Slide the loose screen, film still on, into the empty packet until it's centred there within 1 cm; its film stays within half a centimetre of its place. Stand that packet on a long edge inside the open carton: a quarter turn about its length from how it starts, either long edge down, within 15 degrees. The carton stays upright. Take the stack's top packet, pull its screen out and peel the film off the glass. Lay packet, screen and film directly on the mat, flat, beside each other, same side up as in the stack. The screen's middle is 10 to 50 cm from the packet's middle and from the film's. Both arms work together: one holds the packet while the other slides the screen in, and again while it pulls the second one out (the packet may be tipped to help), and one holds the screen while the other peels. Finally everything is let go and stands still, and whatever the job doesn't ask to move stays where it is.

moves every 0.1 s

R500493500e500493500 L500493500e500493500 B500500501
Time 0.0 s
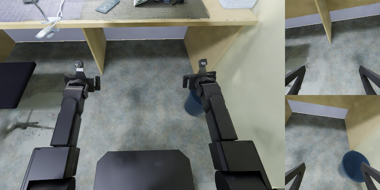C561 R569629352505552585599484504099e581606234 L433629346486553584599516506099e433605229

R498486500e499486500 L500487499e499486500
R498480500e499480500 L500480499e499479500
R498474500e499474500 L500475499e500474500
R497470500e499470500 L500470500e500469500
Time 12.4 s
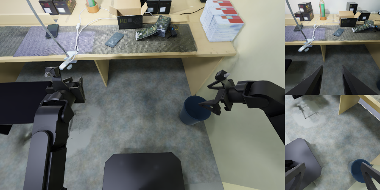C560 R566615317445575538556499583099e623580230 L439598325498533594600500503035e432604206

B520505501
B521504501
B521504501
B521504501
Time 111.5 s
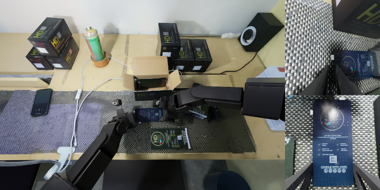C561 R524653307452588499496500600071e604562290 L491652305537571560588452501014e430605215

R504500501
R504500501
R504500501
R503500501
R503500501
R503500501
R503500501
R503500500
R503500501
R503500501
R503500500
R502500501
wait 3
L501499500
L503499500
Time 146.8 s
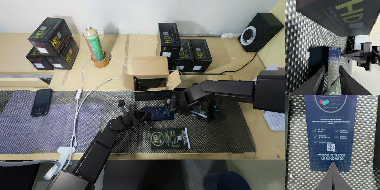C561 R539653310462593496488499599000e608555291 L507647306577539550543410505024e436606215

L502500502501501500488
L500501501501501500488
L500500501
L499501501500501500494
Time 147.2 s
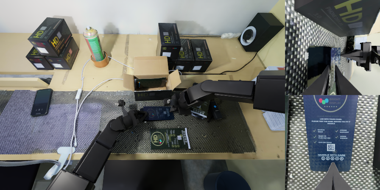C561 R539653310462593496488499599000e608555291 L507647306577539550543410504009e436606215

L498501501
L498500502
L499500501
L499500501500501501495
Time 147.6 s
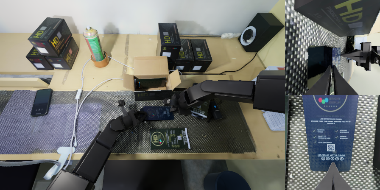C561 R539653310462593496488499599000e608555291 L507647305577539550543410504004e436606215

L499500501500501501495
hold
L498500502
L498500501
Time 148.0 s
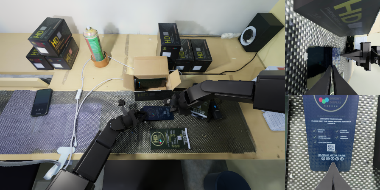C561 R539653310462593496488499599000e608555291 L507647306577539550543410504004e436606215

hold
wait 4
R500495500
R500489500
R499489501501500500529
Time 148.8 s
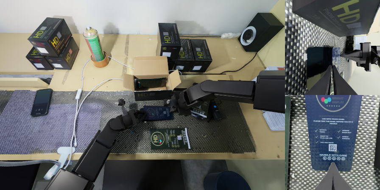C561 R539653309463593495488500599003e608555291 L507646306578539550543410503004e435606215

R499491502501500501529
R501492505501500501540
R501493506501501500534
R499493507501501501540
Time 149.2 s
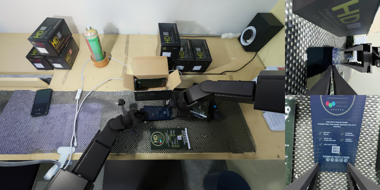C561 R538652308464593495487501599057e608555291 L507646306578539550543410503004e435606215

R495493506501501502538
R488493505502503502524
R482494504502504503509
R483494501500501504500
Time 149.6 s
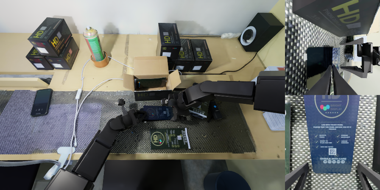C561 R537652309463593497491500600087e608556291 L507646306578539550543410503004e435606215

R482497498500500504500
R483496503501502504500
R483497501500502504500
R484495502500502504500
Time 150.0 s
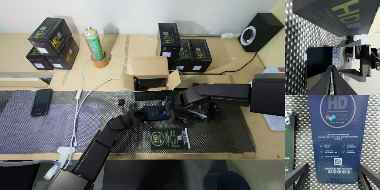C561 R533653306461592496492501600087e606558291 L507646306578539550543410503004e435606215

R485495506501502503500
R487497507501502503500
R486496506502501504500
R487499506501501503500
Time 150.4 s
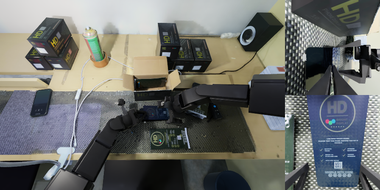C561 R532653306461592497493501600087e606558291 L507646306578539550543410503003e435606215

R488501505501501503500
R489501505501501503482
R489501505501501502482
R487497505501501503490e496508498
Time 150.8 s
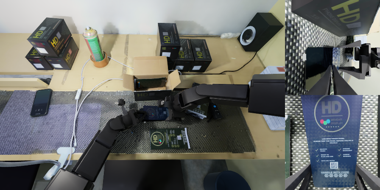C561 R532654308460592498494500600073e606558291 L507646306578539549543410503003e435606216

R488497502e496508498
R491499500 B501500506
R492499500 B501500505
R493499500500500502507
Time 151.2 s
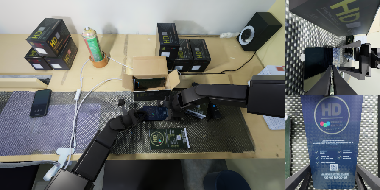C561 R531654308460592498494500600073e606559291 L507646306578539550543410503003e435606215

R492499500
R492499500
R492499500
R492499500
R492499500
R492499500
R492499500
R492499500
R492499500
R492499500
R492499500
R492499500
R494499500 L500486500501497502497
R496499500 L500471500502495504497
R498499500 L495457499504496502496
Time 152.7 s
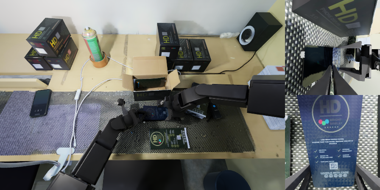C561 R531654308460591498494500600073e606559291 L506644305574544552547412507003e436606213

R499499500 L489450500505498500497
R500499500 L485452502505498501500
L475462495505493501500
L471468488506488500500
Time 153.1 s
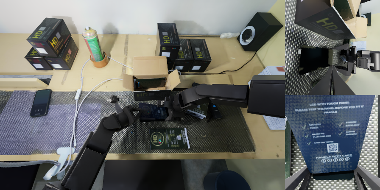C561 R532654308459591498494500600073e606559290 L500633303568545557549413510000e435605206

L479477488504491500500
R499498501 L480481486503490499500
R499499501 L475481488505485499500
R499499501 L479484486504488499500
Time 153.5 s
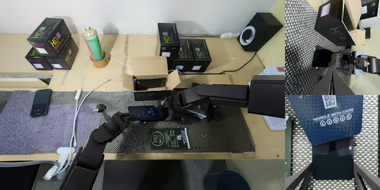C561 R532654308459591498494500600073e606559290 L489632297557546568548414518000e435601193

R499499501 L483487481502488498500
R499499501 L478482488505484498500
R499498501 L483482490504489498500
R499498501 L484489485502489499500
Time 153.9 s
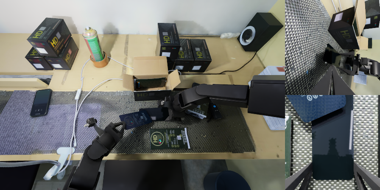C561 R532654308459591498494500600073e606559290 L482632289544547577544415527000e440596179

R499499501 L477485490505483499500
R499499501 L474487484504480498500
R499499501 L475494481502481498500
R499498501 L475493487503480499500
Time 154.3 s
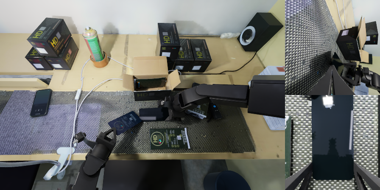C561 R532654308459591498494500600073e606559290 L471633283522546586537415536000e447591169

R499498501 L475494489503480499500
R499499501 L478499487502481498500e514488483
R499499501 L476503486502482498500e506490487
R499498501 L485514488501491499500
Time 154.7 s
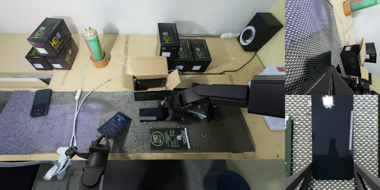C561 R532654308459591498494500600073e606559290 L463635277500544590526413543000e452587163

R499498501 L490520490501496500500
R499498501 L493521494
R499499501 L493520494499498500500e486502505
R499499501 L493521495497499500500e484503506
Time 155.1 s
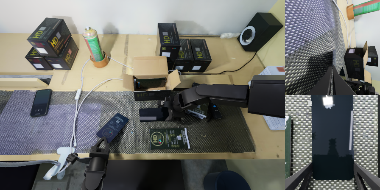C561 R532654308459591498494500600073e606559290 L461641275497542591524412541002e451587163

R499499501 L495518496497501502499
R499499501 L497516496497500501498
R499499501 L498514495497500501497
R499499501 L499513496497500501497
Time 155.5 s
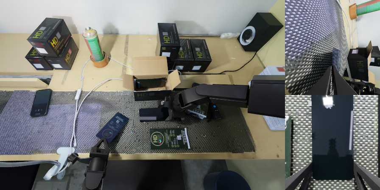C561 R532654308459591498494500600073e606559290 L460645275496543590525413542004e449588164

R499499501 L498514496496500501497e491502504
R499499501 L498515495496500501496e490502505
R499499501 L498514495496501501496
R499498501 L499512495496501501496
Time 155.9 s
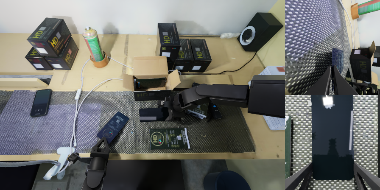C561 R532654308459591498494500600073e606559290 L460647275496544590526414543005e447589166

R499498501 L500510495496501501495
R498499501 L499509495497500500495
R498499501 L499508495
R498499501 L499508495
R499499501 L499508495
R499499501 L499508495
L499507495
R499499501 L499507495
R499499501 L499507495
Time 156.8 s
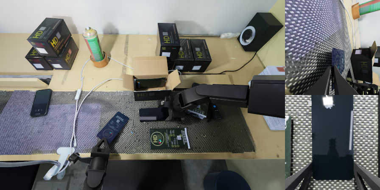C561 R532654308459591498494500600073e606559290 L460648275496544589526414544006e447589166

R499499501 L499507495
R499499501 L499507495
R499499501 L499507495
R499499501 L499506495
R499499501 L499506495
R499499501 L499506495
R499499501 L499506496
R499499501 L500505496
R499499501 L499505496
R499499501 L499505496
R499499501 L499505496
R499499501 L499505496
R499499501 L500504496
R499499501 L499504496
R499499501 L500504496
R498499501 L499504497
R498498501 L499504496
R499499501 L499504497
R499499501 L499504497
R499499501 L500503497
R499499501 L500503497
R499499501 L499503497
R499499501 L499503497
R499499501 L499503497
R499499501 L499503497
R499499501 L499503497
R499499501 L499503497
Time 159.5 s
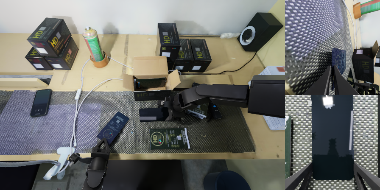C561 R532654308459591498494500600073e606559290 L460649275496545589526415545006e446589166

R499499501 L500502497
R499499501 L499502497
R498499501 L499502498
R500498501500500501514 L500501499498501501514
R501496501 L501500500
R501494502501501501509 L502492504501500500511
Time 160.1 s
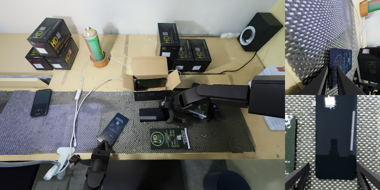C561 R532653306459591496493501600084e607559290 L459652273496551586527418550017e446589166

R500492505 L504484510504500500500
R501477505 L502484506504500500500
R504463506 L499484502504500500500
R504461511503501502500 L498484500504500499500e494495495
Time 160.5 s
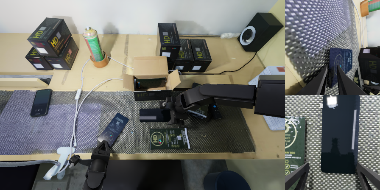C561 R533648304460592495493502600085e610556289 L459652271496552585528418551018e446588165

R505458516504501503500 L496483499505500499500e492493494
R507457511502501502500 L495482500505500500500
R509461511503501502500 L497482501505499499500
R511456514504501502500 L498467504505499499500
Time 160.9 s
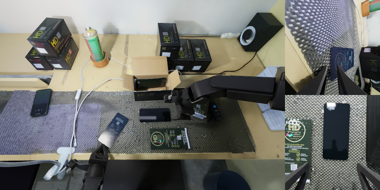C561 R537637305460591495493503600085e616549288 L458652267496553585528419552019e443586163

R512451511503501502500 L497451506506499499500
R508461513504501502500e518483489 L498444509508500499500
R503478513504501502500e509494493 L499446518510500499500
R496491507502501502500 L499453521510499500500
